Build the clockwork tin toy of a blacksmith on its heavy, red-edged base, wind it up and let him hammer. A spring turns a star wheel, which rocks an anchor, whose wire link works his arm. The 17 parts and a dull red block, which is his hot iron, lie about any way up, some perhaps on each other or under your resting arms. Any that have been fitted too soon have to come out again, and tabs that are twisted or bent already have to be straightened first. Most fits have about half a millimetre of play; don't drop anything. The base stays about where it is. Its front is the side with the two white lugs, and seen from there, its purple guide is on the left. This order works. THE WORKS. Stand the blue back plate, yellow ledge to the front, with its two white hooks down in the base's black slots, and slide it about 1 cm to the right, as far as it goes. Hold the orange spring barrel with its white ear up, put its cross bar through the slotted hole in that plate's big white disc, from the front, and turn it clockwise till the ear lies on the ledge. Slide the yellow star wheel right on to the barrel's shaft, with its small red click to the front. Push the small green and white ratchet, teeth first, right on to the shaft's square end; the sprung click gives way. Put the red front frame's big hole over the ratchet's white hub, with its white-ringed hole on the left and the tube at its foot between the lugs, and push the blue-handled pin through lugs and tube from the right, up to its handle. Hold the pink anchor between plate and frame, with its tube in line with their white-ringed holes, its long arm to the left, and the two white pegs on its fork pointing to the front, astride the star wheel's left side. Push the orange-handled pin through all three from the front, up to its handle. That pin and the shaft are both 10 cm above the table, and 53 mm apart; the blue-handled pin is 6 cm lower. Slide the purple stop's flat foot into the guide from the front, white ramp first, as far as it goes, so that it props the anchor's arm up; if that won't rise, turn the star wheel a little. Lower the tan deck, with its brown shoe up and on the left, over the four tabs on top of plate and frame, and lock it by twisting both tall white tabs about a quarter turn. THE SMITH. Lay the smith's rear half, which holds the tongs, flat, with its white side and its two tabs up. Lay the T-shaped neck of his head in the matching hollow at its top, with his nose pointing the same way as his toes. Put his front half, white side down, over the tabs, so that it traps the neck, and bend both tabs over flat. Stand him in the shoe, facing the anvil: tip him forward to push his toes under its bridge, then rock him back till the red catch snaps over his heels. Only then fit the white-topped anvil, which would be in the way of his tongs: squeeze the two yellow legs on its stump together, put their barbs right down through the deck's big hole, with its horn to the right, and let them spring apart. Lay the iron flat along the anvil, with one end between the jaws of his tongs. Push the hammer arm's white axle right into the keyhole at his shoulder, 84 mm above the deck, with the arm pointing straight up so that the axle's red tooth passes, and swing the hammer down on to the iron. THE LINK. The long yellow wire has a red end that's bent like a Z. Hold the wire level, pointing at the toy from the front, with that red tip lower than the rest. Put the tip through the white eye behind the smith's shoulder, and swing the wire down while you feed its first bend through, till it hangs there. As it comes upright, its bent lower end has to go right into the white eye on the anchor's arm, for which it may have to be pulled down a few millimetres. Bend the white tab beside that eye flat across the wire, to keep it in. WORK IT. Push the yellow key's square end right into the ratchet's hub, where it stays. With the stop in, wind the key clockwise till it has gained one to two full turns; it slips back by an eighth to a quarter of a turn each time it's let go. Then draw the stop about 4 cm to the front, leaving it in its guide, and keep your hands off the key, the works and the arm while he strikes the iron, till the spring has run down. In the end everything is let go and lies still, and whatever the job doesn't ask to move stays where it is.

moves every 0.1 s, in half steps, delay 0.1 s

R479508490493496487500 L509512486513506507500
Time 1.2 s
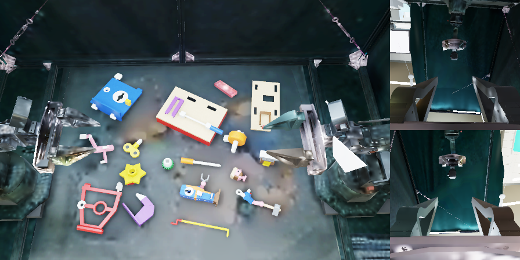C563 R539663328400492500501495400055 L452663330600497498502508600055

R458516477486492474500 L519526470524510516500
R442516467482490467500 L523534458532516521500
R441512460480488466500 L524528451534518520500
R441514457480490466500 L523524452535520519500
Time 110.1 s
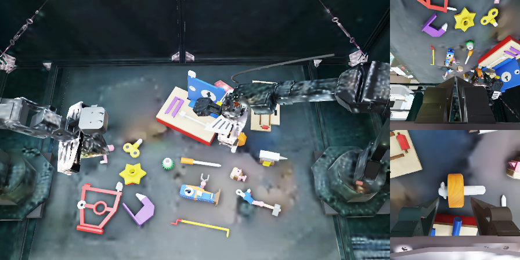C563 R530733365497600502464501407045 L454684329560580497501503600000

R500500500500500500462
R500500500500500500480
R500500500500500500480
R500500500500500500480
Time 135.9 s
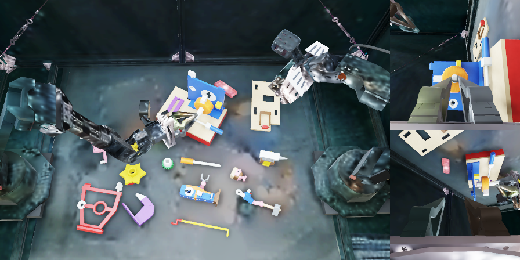C563 R552684379451577542437502422032 L505716373585499552502600498009

L507496524
L508498523
L508500523
L508502523
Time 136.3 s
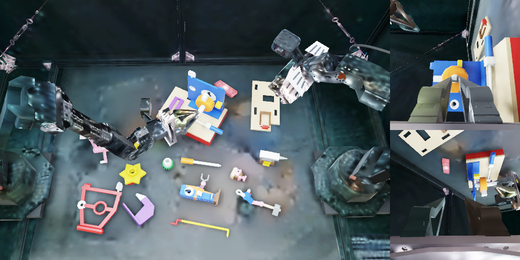C563 R552684379451577542437502422032 L506715375585499552502600498009

L506504520
L503506517
L503506514
L503506514
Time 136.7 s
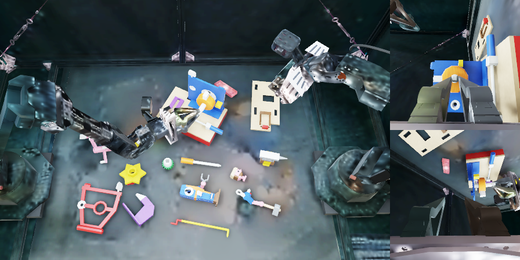C563 R552684379451577542437502422032 L506715376585499552503600498009

L503506514
L503506514
L501504513
L500504511
L501504504
hold
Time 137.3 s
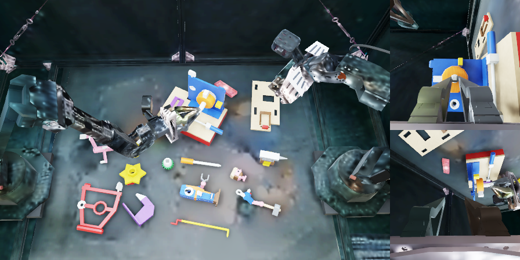C563 R552684379451577542437502422032 L506715377585499553503600498009

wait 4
L501498504
L504498510
L504500510
L503500511
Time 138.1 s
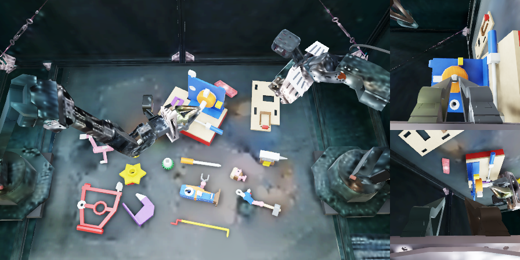C563 R552684379451577542437502422032 L507715378585499553503600498009

L501502510
L503500511
L501500507
L500500506
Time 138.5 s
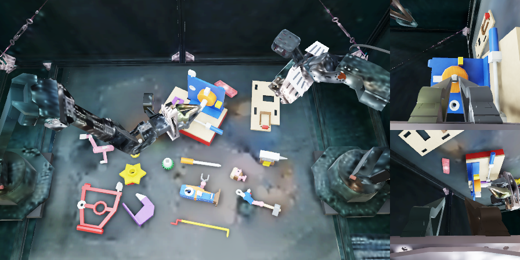C563 R552684379451577542437502422032 L507715379585499553503600498009

L500498506
L500500506
L500502506
L500500506
L500500506
L500500506
L499502507
L499500507
L500500506
L500502506
L500502506
L500500503507500516491
L500498503514500528491
L501498501520498537491
L499498501521498538491
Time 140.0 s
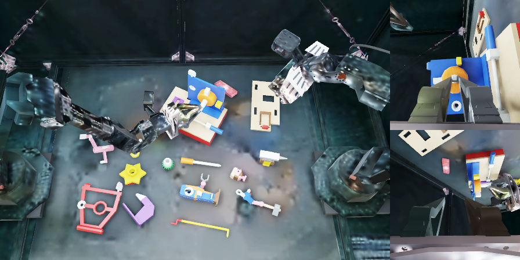C563 R552684379451577542437502422032 L508715379585504553493600504009

L499498501519498540492
L499498501519498540492
L500498500519498540492
L500496500521498538492
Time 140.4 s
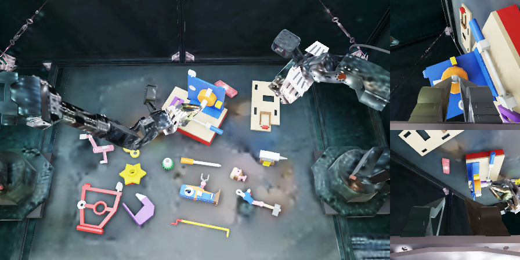C563 R552684379451577542437502422032 L508715379582518554468593517009

L499496501518498538492
L499496501518498538492
L500496500518498538492
L500496500518498538492
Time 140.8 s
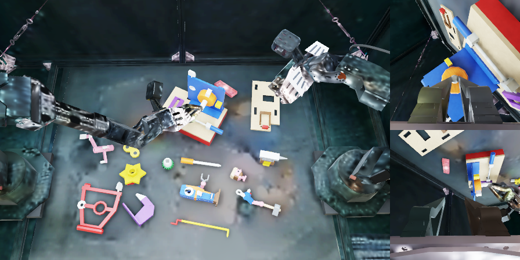C563 R552684379451577542437502422032 L508715379576530558447579529009

L499494501518498535492
L500496500518498535492
L501494499518498535491
L500496500517498537491
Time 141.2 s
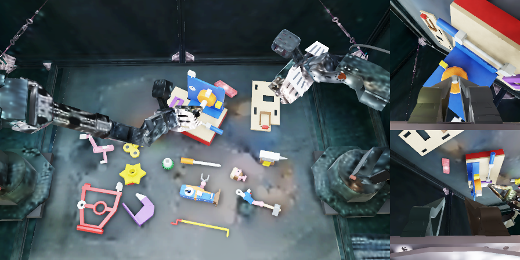C563 R552684379451577542437502422032 L508715378568539562430559539009

L500496497518498535491
L501496499518498535491
L503496497520498537491
L503496497520498537492
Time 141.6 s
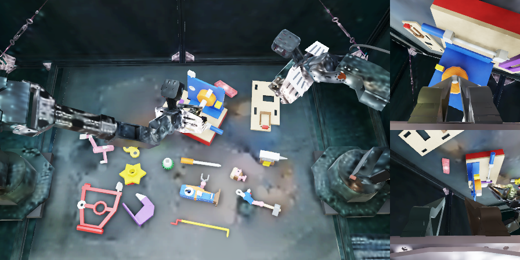C563 R552684379451577542437502422032 L508715378557547567418536545009

L504496496520498537492
L501496496520498537492
L503496494521498536492
L504496496522498537492
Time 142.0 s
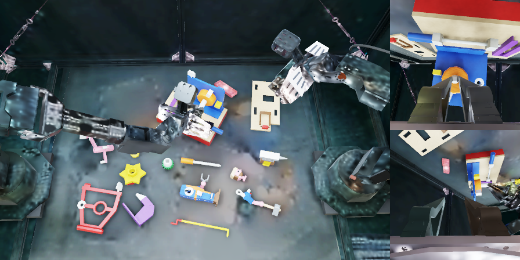C563 R552684379451577542437502422032 L508715378545550574412509547009

L503498494514500523492
L504496496506500509491
L504496496
L504496496
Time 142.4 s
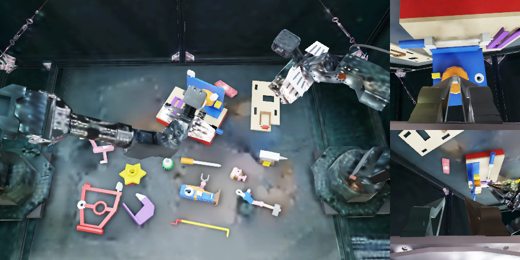C563 R552684379451577542437502422032 L509715378538550578412494547009

L503496494
L503496494
L503496494
L501496496
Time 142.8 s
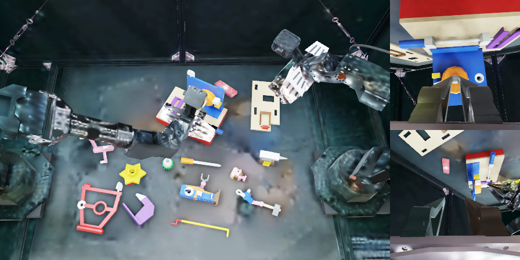C563 R552684379451577542437502422032 L509715378538550578412494547009

L504496496
L503498497
hold
hold
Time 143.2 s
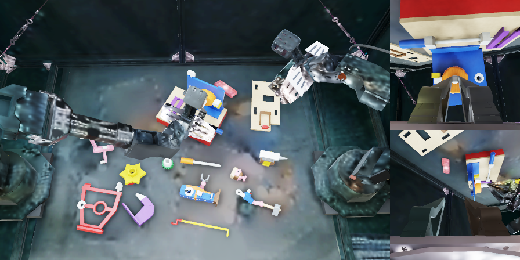C563 R552684379451577542437502422032 L509715378538550578412494547009

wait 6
L501500499504500507514
L501500499508500517500
L500500497510500521496
L497506500510498521490
L496508501508496520495
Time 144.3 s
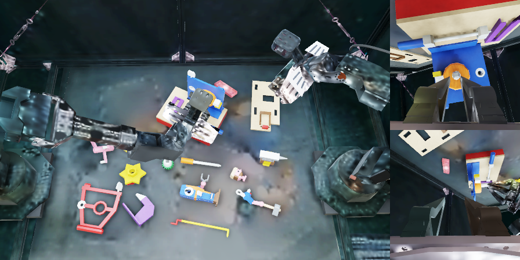C563 R552684379451577542437502422032 L510714378535548580414483548013

L497510500508498520500
L497508500507498518500
L496510501507496518500
L497508500507496516500
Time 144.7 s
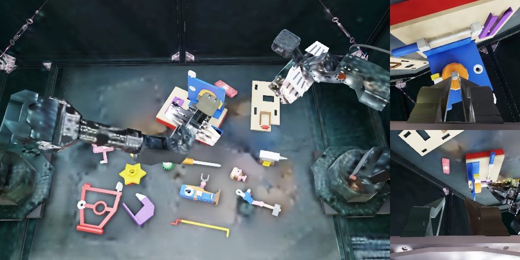C563 R552684379451577542437502422032 L510714378530547583416471546010

L496510499507498516500
L496508501507498516500
L496508501506498517500
L496508501503496511500
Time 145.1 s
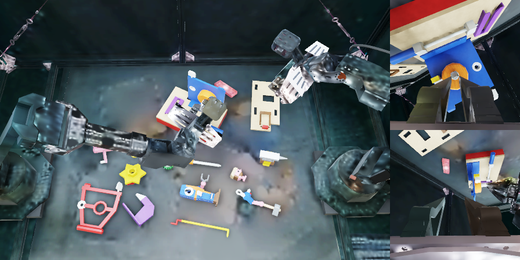C563 R552684379451577542437502422032 L510714378524544586420459544010

L494508500
L496508501
L496506501
L496508501
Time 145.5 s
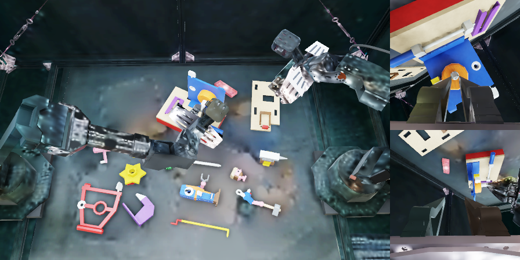C563 R552684379451577542437502422032 L510714378522544587421455543010

L496506501
L496506501
L496506501
L496506501
L496506501
L496506501
L497504503
L497504503
L497504503
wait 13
L500502500500500500509
L500498500500500500509
L499498501500498500505
